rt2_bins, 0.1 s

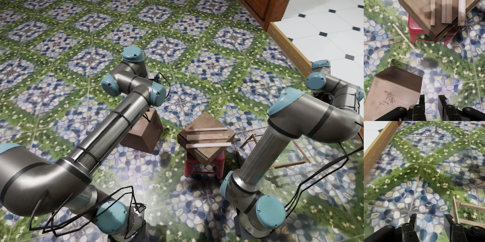R 444 -740 436, -54 -26 -80, -36 93 -7, 45. L 473 192 572, 0 0 -100, -100 -1 0, 24. Camera -127 20 1312, 57 0 -82, -3 -100 -2

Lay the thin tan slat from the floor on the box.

0 128 128 128 128 128 128 124 128 128 128 128 128 128 185
